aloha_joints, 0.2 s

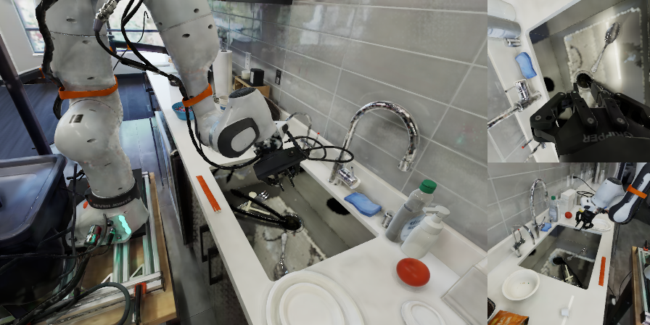R joints -7 5 -14 -154 -33 190 -63, 499 -122 297, 45 -12 -88, -86 21 -47, 32. Camera 132 -616 787, 32 76 -57, 93 -36 5
[-0.115, 0.093, -0.246, -2.693, -0.573, 3.310, -1.104, 0.36]

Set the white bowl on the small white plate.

[-0.029, 0.116, -0.262, -2.685, -0.540, 3.335, -1.125, 0.35]
